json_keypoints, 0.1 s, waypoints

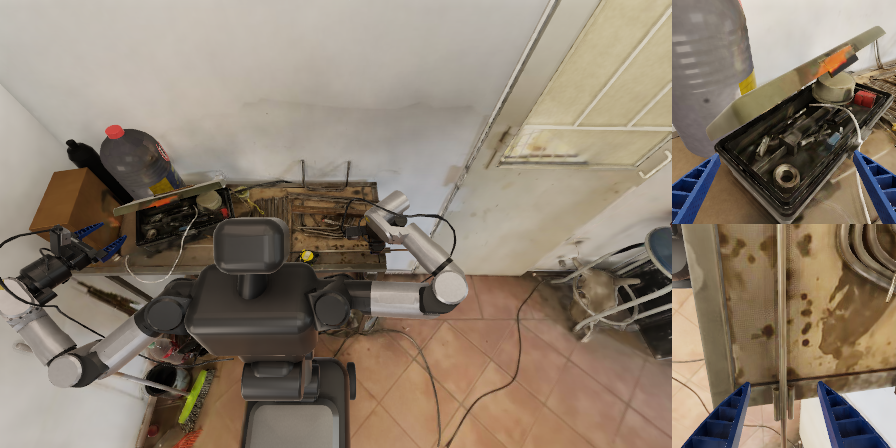R 262 -353 77, 18 5 -98, 98 -1 18, 51. L 245 516 215, 85 -46 -24, -47 -88 0, 102. Camera -267 -208 1029, 55 -1 -84, -2 -100 0
{"right": {"points": [240.7, -358.5, 194.6, 227.2, -352.1, 70.4, 296.7, -352.9, 82.9]}, "left": {"points": [142.4, 571.6, 244.0, 216.0, 462.7, 214.7, 273.8, 570.3, 214.7]}}

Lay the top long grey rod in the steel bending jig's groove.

{"right": {"points": [235.9, -364.0, 209.9, 222.4, -353.4, 84.6, 300.2, -354.7, 101.4]}}
